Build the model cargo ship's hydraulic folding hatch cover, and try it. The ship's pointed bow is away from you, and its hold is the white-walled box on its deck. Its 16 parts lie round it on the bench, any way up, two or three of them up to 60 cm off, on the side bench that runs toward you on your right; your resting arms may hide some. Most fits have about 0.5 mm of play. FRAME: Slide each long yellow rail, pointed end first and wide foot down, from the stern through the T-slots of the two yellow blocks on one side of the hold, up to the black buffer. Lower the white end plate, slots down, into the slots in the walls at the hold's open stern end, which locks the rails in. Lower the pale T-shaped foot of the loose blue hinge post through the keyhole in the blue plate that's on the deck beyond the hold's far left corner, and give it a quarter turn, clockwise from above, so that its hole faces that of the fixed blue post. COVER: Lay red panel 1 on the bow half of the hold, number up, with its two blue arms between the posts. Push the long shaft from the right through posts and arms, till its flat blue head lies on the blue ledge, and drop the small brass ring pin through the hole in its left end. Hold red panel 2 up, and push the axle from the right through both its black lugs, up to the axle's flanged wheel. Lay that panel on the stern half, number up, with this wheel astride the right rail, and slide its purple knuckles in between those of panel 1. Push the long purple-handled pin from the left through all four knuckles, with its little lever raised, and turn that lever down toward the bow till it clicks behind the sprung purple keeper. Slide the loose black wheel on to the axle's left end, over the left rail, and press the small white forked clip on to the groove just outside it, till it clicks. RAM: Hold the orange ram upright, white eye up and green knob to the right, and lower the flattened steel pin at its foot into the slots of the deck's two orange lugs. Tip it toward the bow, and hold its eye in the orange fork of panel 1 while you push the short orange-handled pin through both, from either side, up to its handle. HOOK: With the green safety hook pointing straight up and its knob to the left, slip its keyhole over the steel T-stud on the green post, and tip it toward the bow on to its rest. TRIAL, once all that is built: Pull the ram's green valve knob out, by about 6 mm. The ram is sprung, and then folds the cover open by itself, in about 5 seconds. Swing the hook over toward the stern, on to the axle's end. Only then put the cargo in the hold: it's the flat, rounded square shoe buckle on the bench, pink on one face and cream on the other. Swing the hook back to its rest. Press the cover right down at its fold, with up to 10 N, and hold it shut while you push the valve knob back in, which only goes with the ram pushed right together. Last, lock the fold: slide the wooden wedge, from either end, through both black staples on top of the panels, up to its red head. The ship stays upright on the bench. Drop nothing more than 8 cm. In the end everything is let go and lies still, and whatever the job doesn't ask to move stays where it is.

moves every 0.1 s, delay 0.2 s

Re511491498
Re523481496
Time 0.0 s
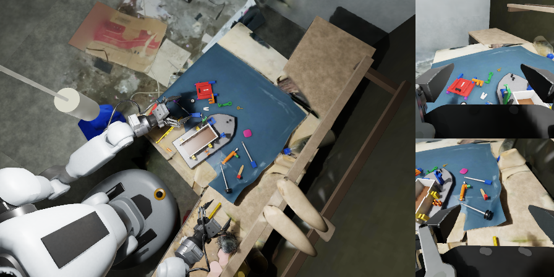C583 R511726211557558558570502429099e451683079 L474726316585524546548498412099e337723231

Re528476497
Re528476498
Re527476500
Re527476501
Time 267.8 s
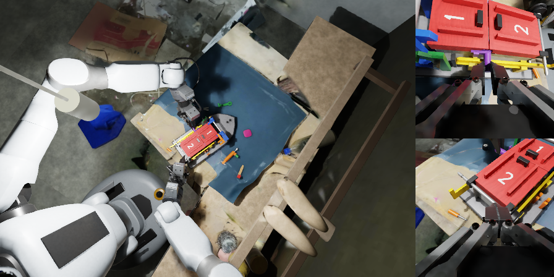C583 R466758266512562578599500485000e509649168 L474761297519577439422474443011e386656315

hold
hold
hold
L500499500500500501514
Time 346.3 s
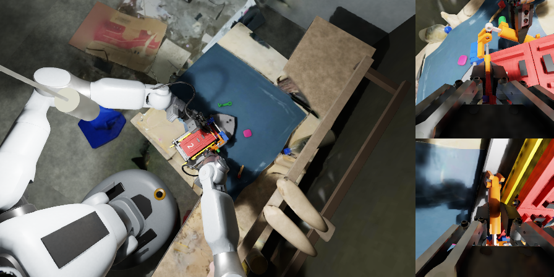C583 R497764273498593538422475557018e510648166 L500754292572556459431552450009e364672314

R501502501497501503490
R500500500500500500490
R500500500500500500490
hold
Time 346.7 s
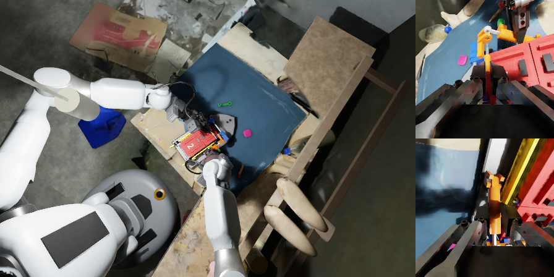C583 R497764273496594535423474558018e509648168 L500754292572556459431552450009e364672314

hold
hold
hold
R499500500501500498490
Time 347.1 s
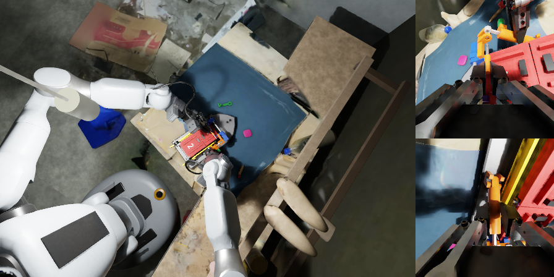C583 R497764273495594535423474559018e509648167 L500754292572556459431552450009e364672314

R499500500503500496490
R499499499503500496490
R499499499503500496490
R499500500502500497490
hold
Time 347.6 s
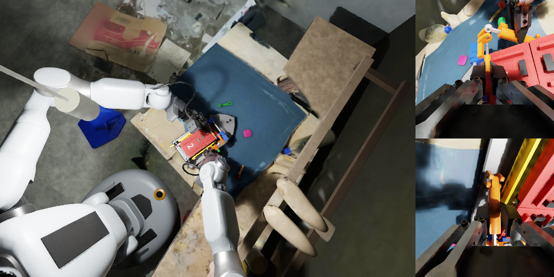C583 R497764273500592538422476557018e510648166 L500754292572556459431552450009e364672314

hold
hold
R500501500499500502490
R500501499497500504490
R500502500497500504490
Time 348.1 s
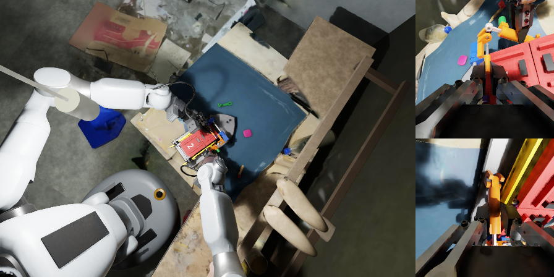C583 R497764273500592538422476558018e510648166 L500754292572556459431552450009e364672314

R500501500498499503490
R500501500498499503490
R500501500497500503490
R500501500497500504490
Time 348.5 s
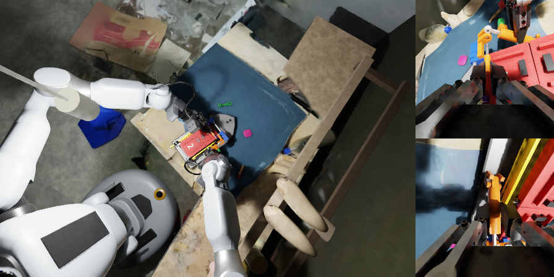C583 R497764273495593535423474558018e509648168 L500754292572556459431552450009e364672314

R500502500497500504490
R501502500498500504490e498491511
R500502500498500504490e498490512
R500501499498500502490
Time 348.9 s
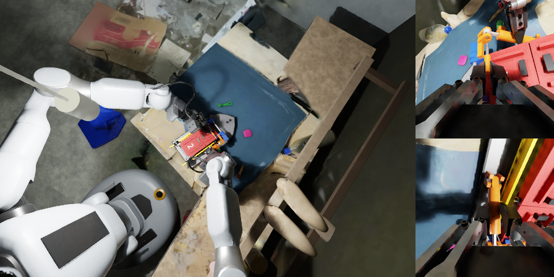C583 R497764274490594532425472559018e509648170 L500754292572556459431552450009e364672314

hold
hold
hold
L501500498
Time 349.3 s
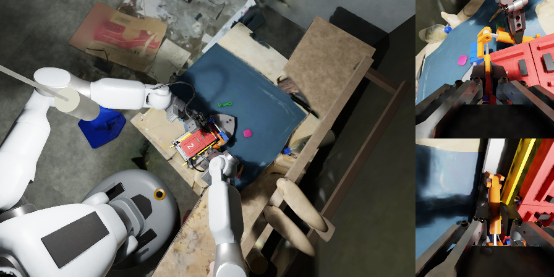C583 R497764274489595531425472560018e508646172 L500754291572556458431552450009e364672314

L503500497501499501492
L504501496
L504500495
L502500498
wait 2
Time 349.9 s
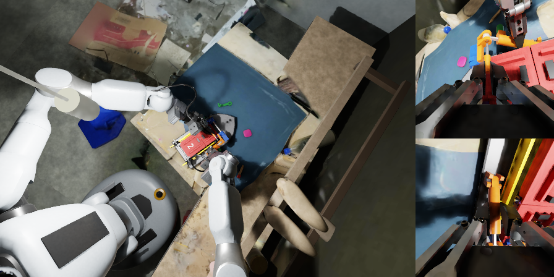C583 R497764274489595531425472560018e508646172 L502754290572556459431551449009e365672314

hold
L501500500
L503500498
L503499497
L503499497500501500492
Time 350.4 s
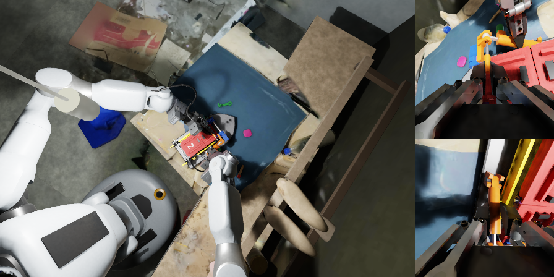C583 R497764274489595531425472560018e508646172 L502754289572557460431551449009e365672314

L503500498498504499492
L504501498496506497492
L503500500501504500492
L502498500506501504492
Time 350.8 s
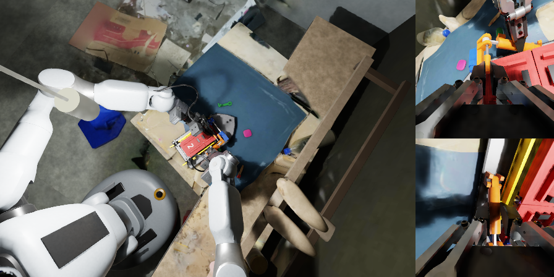C583 R497764274489595531425472560018e508646172 L503754288571554455429552452010e367672314

L501497498506497504492
L499497497504493503492
L498499497499492499492
L499500497496494496492
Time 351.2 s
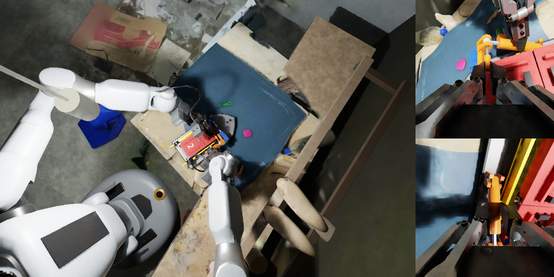C583 R497764274489595530425472560018e508646172 L504754288569561462429551452010e368672314

L500502498494498495492
L501502499493503495492
L502501500496507498492
L503500500500509501492
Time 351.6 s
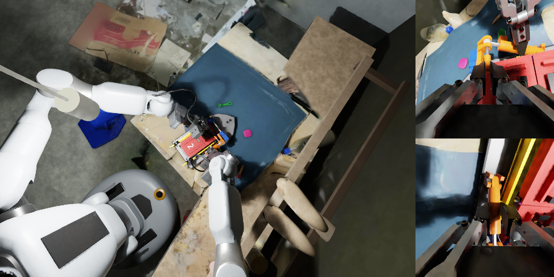C583 R497764274489595530425472560018e508646172 L504754287574553460434552446010e366673314

L503499499504506503492
L502498499506502505492
L501498497506497504492
L500498496504493502492
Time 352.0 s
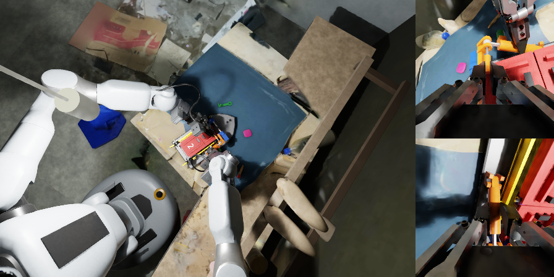C583 R497764273489595530425472560018e508646172 L504754287569558456427551454010e368673313

L499499497499493499492
L499501497496494496492
L500501498494498495492
L501502499493503496492
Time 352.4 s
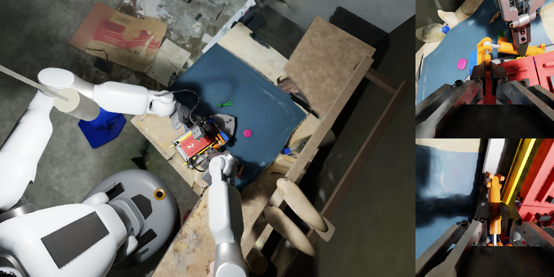C583 R497764274489595530425472560018e508646172 L504754286573558463432552448009e367672314

L502501500496506498492
L502500500500508500492
L502499500504506503492
L501498500507502505492
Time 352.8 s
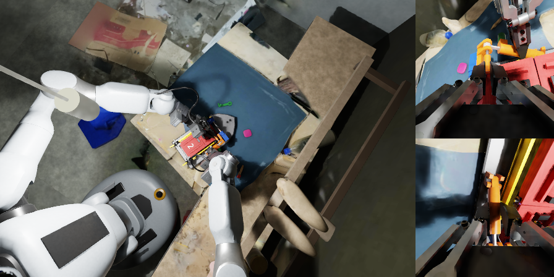C583 R497764273489595530425472560018e508646172 L505754286572553455431552450009e368674313

L500498498505497504492
L500499497503494502492
L500500497500494499492
L500500497496495497492
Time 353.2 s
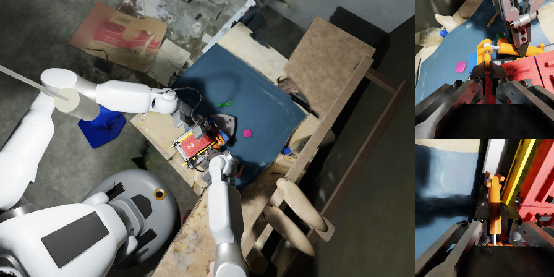C583 R497764273489595530425472560018e508646172 L505754286570560461429551452009e369672314

L500501498495499496492
L500501499495502496492
L501501500497504498492
L502500500500506500492
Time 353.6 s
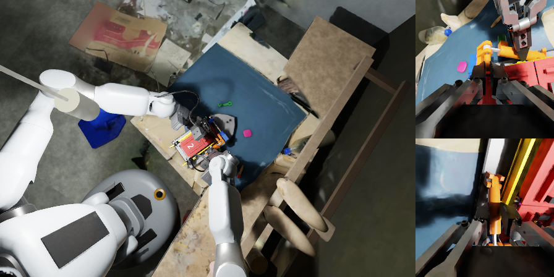C583 R497764274489595530425472560018e508646172 L505754285574554460433552447009e368673313

L502499499503505503492
L502499499504502504492
L501499497504498502492
L500500500500500500492
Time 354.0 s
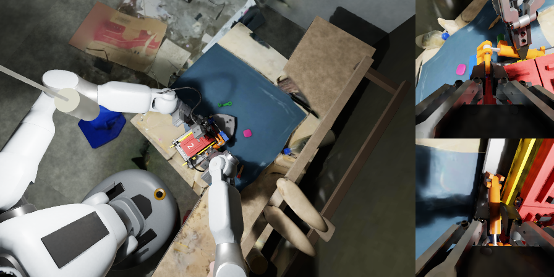C583 R497764274489595530425472560018e508646172 L506754285569558457428551452009e369673313

L500500500500500500492
hold
hold
hold
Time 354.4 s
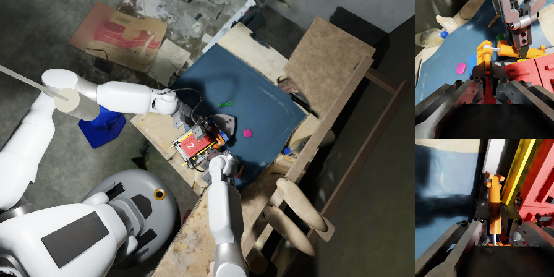C583 R497764273489595530425472560018e508646172 L506754285570559459429551452009e369673313

hold
L500500500498500498492
L499500500495501497492
L500500500498501499492
L501499500503501502492
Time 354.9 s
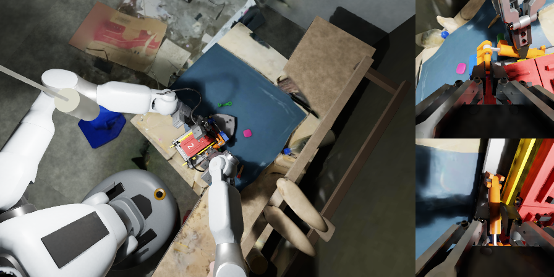C583 R497764273489595530425472560018e508646172 L506754285571556457430552451009e369673313

L500498498503498502492
L500499498502496501492
L500499497500496499492
L500500497498497498492
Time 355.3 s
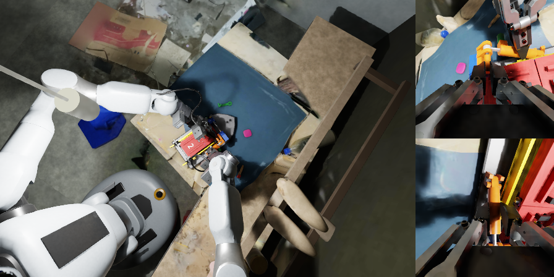C583 R497764273489595530425472560018e508646172 L506754285570559460430551451009e369673313

L500500499497499498492
L500500499496502498492
L501500499498503499492
L502500499500503500492
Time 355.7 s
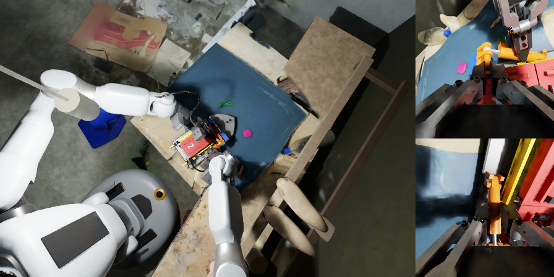C583 R497764273489595530425472560018e508646172 L506754285573555459432552449009e368673313

L501499498501502501492
L501499498502501502492
L502499497
L502499497501499500492
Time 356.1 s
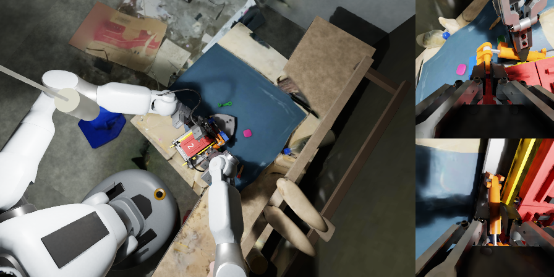C583 R497764273489595530425472560018e508646172 L506754285571557458430551451009e369673313

L501499497
L501499497
L501499497
L501499497
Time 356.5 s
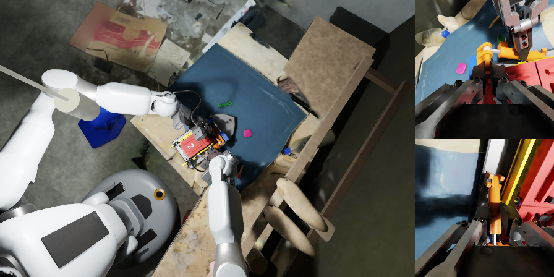C583 R497764273489595530425472560018e508646172 L506754285571558460430552451009e369673313

L501499497
L501499497
L501499497
L501499497
R500500500500500500514 L501500498500500500514
R500501500500500500507 L500500500500500500507
hold
R502498502
R503497503
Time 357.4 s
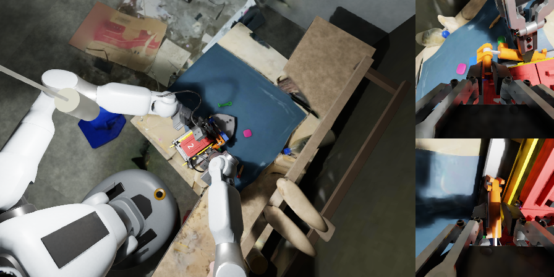C583 R496765272488595530425472560025e508646172 L506754284571558460430552451016e369673313

R503497503
R504497504
R504497504
R504497503
R504497503
R504497504
R504497504
R504497503
R504497503
R504497504
R504497504
R504497503
R504497503
R504497504
R504497504
R504497503
R504497503
R504497504
R504497504
R504497503
R504497503
R504497504
R505484499 L490493505
R507471495 L481485511
R507464498502505501535 L482472513503502498512
R504465501503509504535e504475487 L489463509506505497512
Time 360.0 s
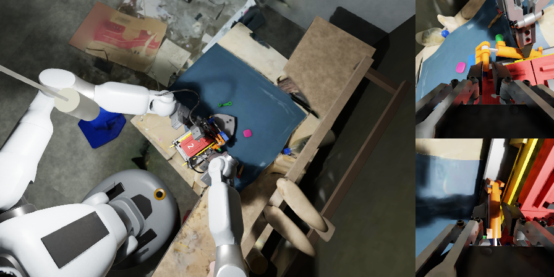C583 R497761270488595529425472560025e509643170 L501752287571558460430551450016e366671314

R502474503504512507525e503481487 L495470508510510495509
R505482503504515508508 L498480509513512494500
R504487501504517508500 L499491514514512495500
R503485503504517508500 L500493518514512495500
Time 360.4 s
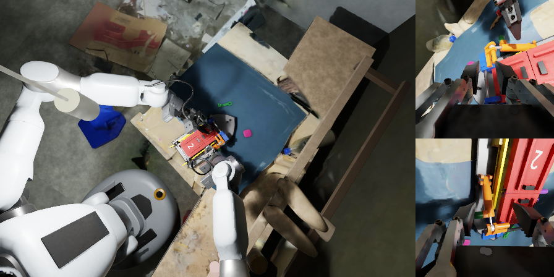C583 R497751270483592535440463571059e511637164 L498741292569560459428561467028e360665317

R501485503504516509500 L502496520514511495500
R502485504504516509500 L503498518514511495500
R501486504504517509500 L504499518513512494500
R500486504504517509500 L505499519513512494500
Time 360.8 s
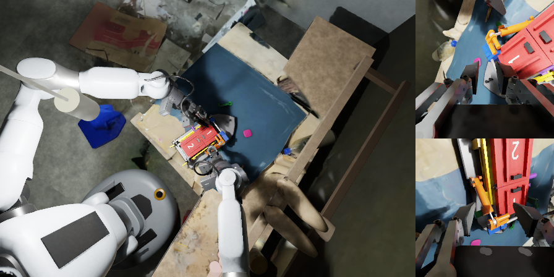C583 R497746270480588543464453580060e512638156 L498739299566563460429570494028e362662317

R499487504504517509500 L505501520514511495500
R499487504504517509500e500499487 L505502518514511495500
R498487505504516509500e500499488 L505502518513511494500
R499487505503516508500 L505503518513512494500
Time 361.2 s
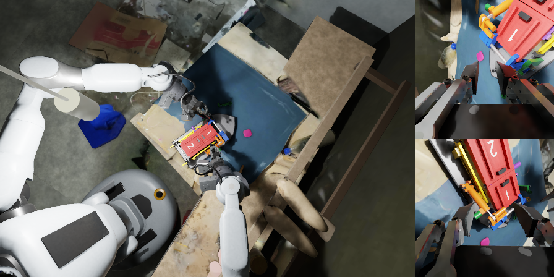C583 R495741272480583552493445583060e512640149 L500740307564566462436574522028e365661318

R498487506504517509500 L505504518514512495500e513490501
R495487507504516509500 L506503518514511495500e514487502
R495489506503516509500 L505504518514511495500
R495489507504517509500 L505505517513512494500
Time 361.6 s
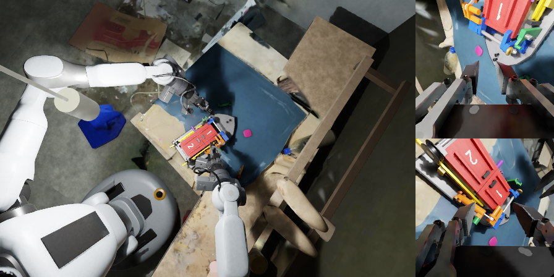C583 R494737273482578560520443580060e512642144 L502741314563569465448571548028e370659318

R495490507504517509500 L505506516513512494500
R494491507504516509500 L505506517513511495500e517484501
R494491508504516509500 L506506516513511495500e520480501
R494493507503516509500 L505508517515512495500
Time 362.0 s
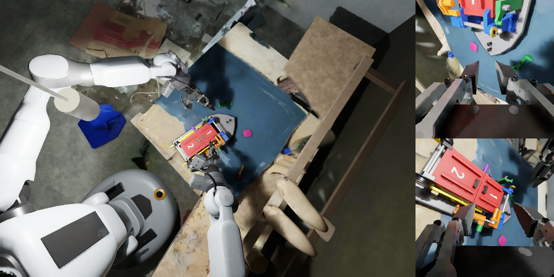C583 R491734276487573567546444569060e512646140 L503744320563571467464563569028e374657318

R494493507503516509500 L504510517515512495500
R494493507504517509500 L505510515514512495500
R494494507504517509500 L506509514513512495500e518494497
R492496508503516509500e498511503 L506511513513512494500e518494496
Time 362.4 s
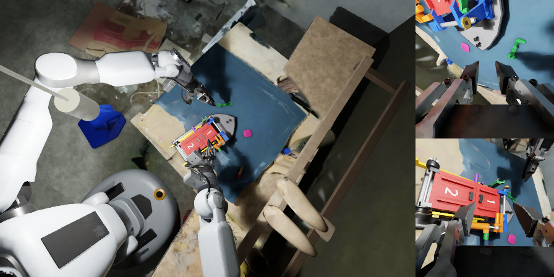C583 R488732278494568573569450552060e511652139 L505747327562573472483548586028e381653317

R493496509503516509500e498510507 L505513513515512495500
R493497508503516509500 L504515511515512495500
R493500507503516509500 L505514506513512495500
R493501508503516509500 L503518504513512495500
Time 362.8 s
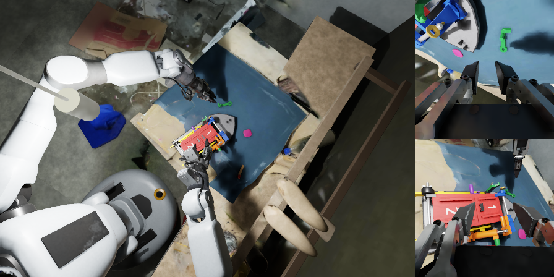C583 R485731281502565576586460531060e509659140 L507752331564573476502529596028e387652316

R494502509503516509500e497512513 L504519502514512495500
R495503508503516509500e498508516 L504520500514512496500
R498505507503516508500 L505523498511511496500
R498507506503515508500 L505524498508508497500
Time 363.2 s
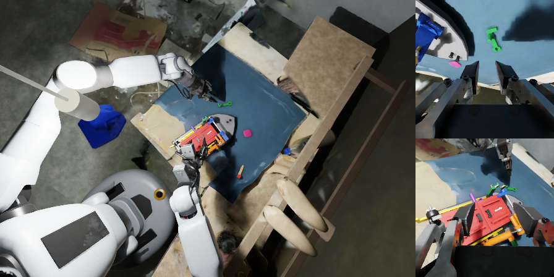C583 R483733284512562577596472508060e507667143 L509759332565573480521508597028e391656314

R499504505502509505500e499503511 L501519499505504499500
R503504505502510505500e500500513 L501507500
R507506506503515507500
R503510505503516509500 L501500498
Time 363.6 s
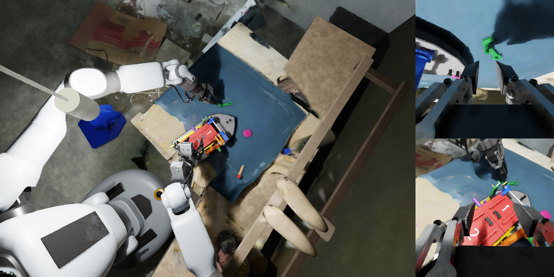C583 R482735285519561577598483489060e504673147 L510765332566573481528500596028e395659312

R504510504502516509500 L501500498
R505505504501510505500e496507509 L501500498
R504504504501505502500e499501507 L501500497
R507504503501505501500 L501500497
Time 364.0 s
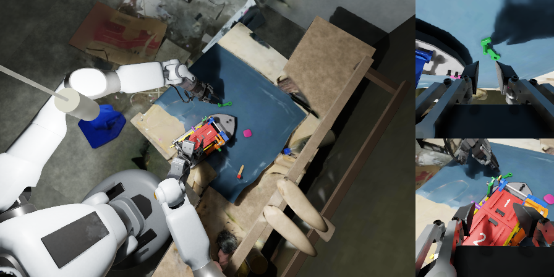C583 R481740286526562574595496470060e501679150 L510765333566573481528500596028e395659312

R506506503501505502500 L501500497
R505506503501505502500 L501500498
R506506503500505501500 L501500498
R505505503500503501500 L501500498
